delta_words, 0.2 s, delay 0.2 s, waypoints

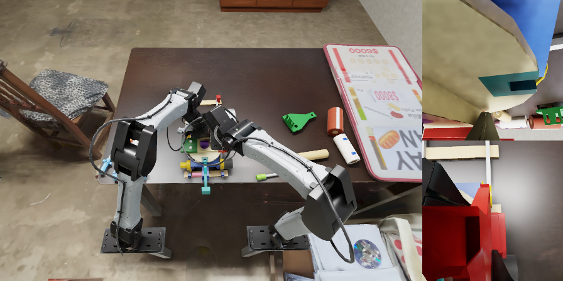R 56 677 409, -3 85 53, 100 0 5, 8. L 22 745 460, 57 81 -12, 21 0 98, 0. Camera 843, 1 86 51, 100 -2 0

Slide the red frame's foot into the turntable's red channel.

R right 1 down 6 away 3 tipnear 1 tipright 1 close 8 L left 1 near 4 tipleft 1
